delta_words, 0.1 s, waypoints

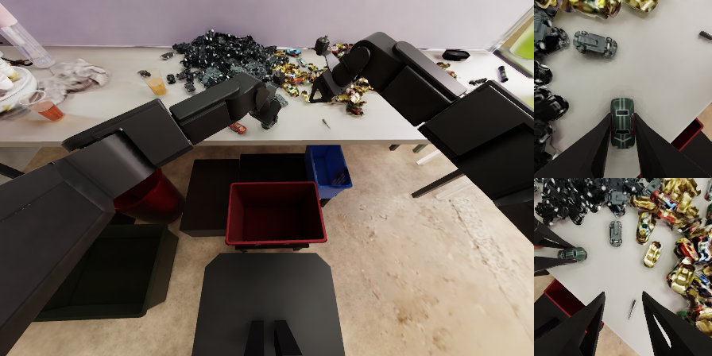R 166 331 478, -34 87 37, 74 0 68, 53. L 19 403 454, 32 86 39, 76 0 -65, 31. Base. Camera 424, 2 87 49, 100 -2 0

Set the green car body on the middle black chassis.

R right 0 tipaway 0 open 1 L right 2 down 2 tipaway 0 close 3 B500500500
